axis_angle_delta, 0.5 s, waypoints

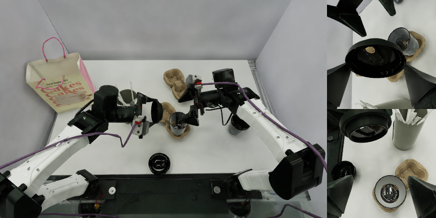R 262 -65 234, 3 93 -35, 100 -6 -7, 94. L 241 44 247, 17 -93 -32, -71 11 -69, 89. Camera -112 10 854, 52 -1 -86, 0 -100 1

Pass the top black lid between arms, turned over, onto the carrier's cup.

right position: 0.7 1.6 4.5; rotation: 0.98 -0.15 0.16 20.5; gripper: 9.5
left position: 3.0 -1.7 3.3; rotation: -0.76 -0.46 -0.46 20.1; gripper: 8.6
